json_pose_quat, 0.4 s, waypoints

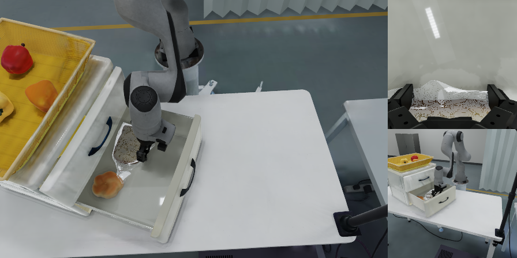R 508 -181 26, -7 -14 -99, 89 -45 1, 85. Camera 939 -54 862, -50 5 -87, 16 99 -3
{"arm": {"position": [0.508, -0.181, 0.026], "rotation": [0.045, 0.850, 0.521, -0.066], "gripper": 0.085}}

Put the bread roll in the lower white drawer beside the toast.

{"arm": {"position": [0.494, -0.225, 0.030], "rotation": [0.103, 0.833, 0.517, -0.166]}}
